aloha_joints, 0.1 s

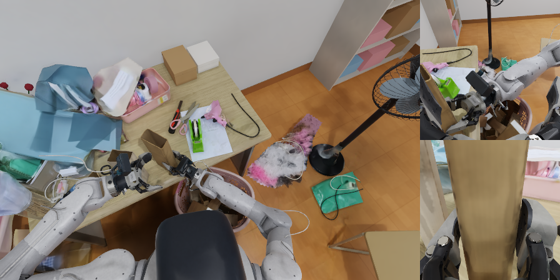R joints -49 -71 21 -86 -48 -2 -10, 465 178 893, 45 87 21, 88 -47 4, 58. L joints 35 13 -29 -132 5 -36 14, 334 161 1093, 40 -92 0, -92 -40 0, 125. Camera 48 -29 1874, 47 1 -89, 3 -100 0
[0.610, 0.234, -0.502, -2.304, 0.085, -0.627, 0.241, 0.99, -0.859, -1.247, 0.359, -1.509, -0.839, -0.043, -0.169, 0.46]

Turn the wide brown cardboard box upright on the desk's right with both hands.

[0.610, 0.234, -0.502, -2.304, 0.085, -0.627, 0.241, 0.99, -0.865, -1.249, 0.351, -1.492, -0.849, -0.050, -0.187, 0.42]
